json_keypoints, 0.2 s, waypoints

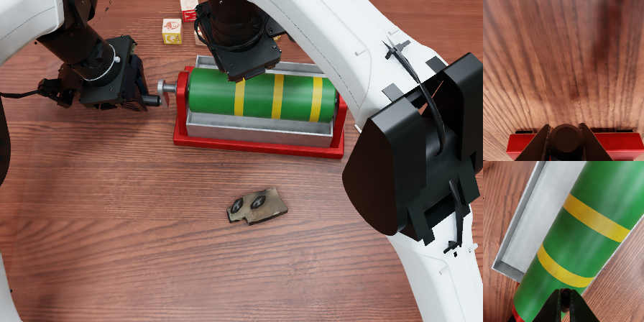R 391 4 154, 11 -2 -99, -91 -41 -9, 6. L 414 153 39, 0 -39 -92, 99 -10 4, 18. Camera -2 2 715, 42 0 -91, 0 -100 0
{"right": {"points": [377.7, 5.8, 272.9, 402.6, 9.1, 154.8, 379.3, -1.5, 152.4]}, "left": {"points": [414.4, 199.9, 149.3, 433.0, 151.5, 39.5, 395.0, 155.1, 38.1]}}

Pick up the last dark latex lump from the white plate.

{"right": {"points": [387.0, 2.5, 259.4, 405.5, 4.5, 140.4, 387.0, -3.9, 139.2]}, "left": {"points": [406.1, 200.0, 139.1, 417.3, 154.0, 27.6, 383.8, 156.9, 28.1]}}
